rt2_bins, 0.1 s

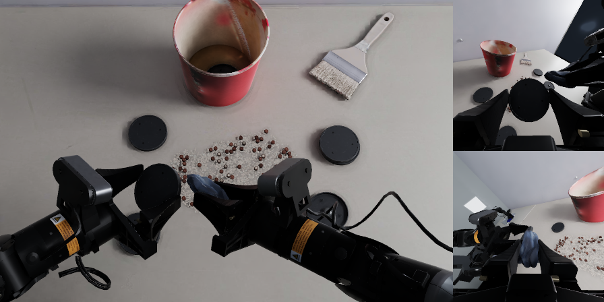R 204 17 225, 50 82 -27, 58 -55 -60, 31. L 223 98 200, 61 -70 -37, -67 -71 24, 73. Camera -2 -8 850, 40 1 -92, 0 -100 -1

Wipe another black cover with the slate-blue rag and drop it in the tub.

0 128 128 128 107 97 139 255 127 128 126 139 119 121 172
